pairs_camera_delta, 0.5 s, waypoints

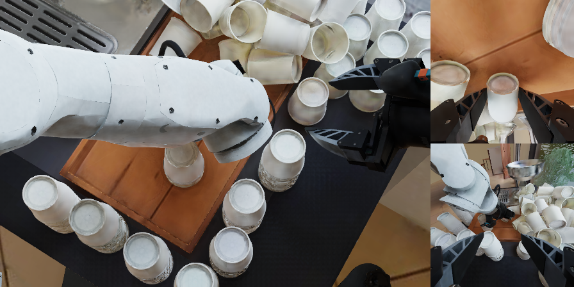R 141 -41 814, -77 -10 62, 42 -82 39, 70. L -48 -87 997, -24 -18 96, -83 54 -11, 49. Camera 959, 0 -28 -96

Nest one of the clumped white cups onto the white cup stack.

R: position x=+0 y=+0 z=+0 rotation rx=+0.0 ry=-0.1 rz=+0.0 grip=+1 | L: position x=+11 y=+3 z=-19 rotation rx=-4.7 ry=+6.3 rz=-3.2 grip=-3
